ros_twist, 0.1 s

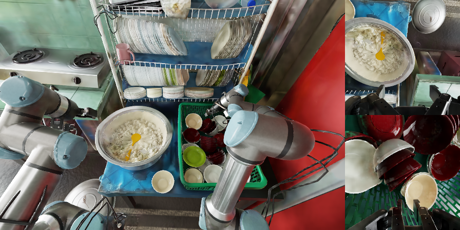R 660 -259 143, 21 40 -89, -47 84 27, 25. L 371 379 441, 49 2 -87, -3 100 0, 87. Camera -79 29 964, 66 -4 -75, -2 -100 3

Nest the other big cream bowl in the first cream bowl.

right_twist: {linear: {x: -0.003, y: 0.000, z: 0.001}, angular: {x: 0.00, y: 0.00, z: 0.00}}
right_gripper: {position: 0.026}
left_twist: {linear: {x: 0.000, y: 0.000, z: 0.000}, angular: {x: 0.00, y: 0.00, z: 0.00}}
left_gripper: {position: 0.088}
